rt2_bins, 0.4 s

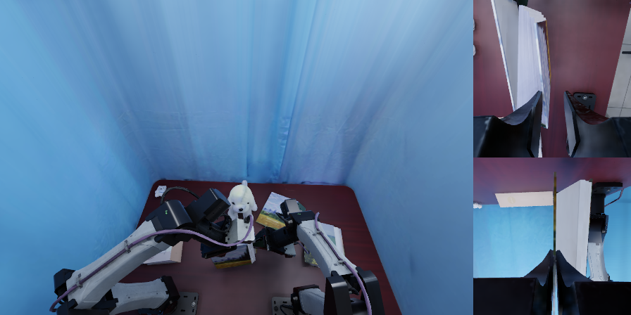R 163 -52 136, -10 71 -70, -99 -10 4, 2. L 109 37 242, 4 -53 -85, -100 -8 1, 25. Camera -115 -22 881, 69 4 -72, 5 -100 -1

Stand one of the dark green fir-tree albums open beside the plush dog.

0 127 128 127 128 128 128 255 113 121 127 130 120 73 181
